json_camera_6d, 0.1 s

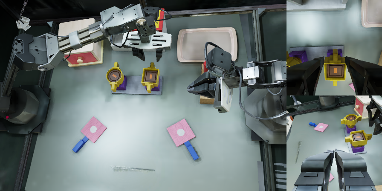R 132 -17 670, -77 13 62, 21 -88 44, 0. L 24 -128 832, 17 33 93, 98 8 -21, 40. Camera 854, -18 -34 -92
{"right": {"position": [0.132, -0.017, 0.670], "rotation": [-0.603, -0.466, -0.648, 0.208, -0.875, 0.436], "gripper": 0.000}, "left": {"position": [0.024, -0.128, 0.832], "rotation": [0.142, -0.939, 0.312, 0.975, 0.079, -0.207], "gripper": 0.040}}

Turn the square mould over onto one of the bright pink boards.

{"right": {"position": [0.140, -0.007, 0.660], "rotation": [-0.507, -0.332, -0.795, 0.067, -0.935, 0.348], "gripper": 0.000}, "left": {"position": [0.025, -0.126, 0.831], "rotation": [0.135, -0.939, 0.315, 0.973, 0.065, -0.223], "gripper": 0.039}}
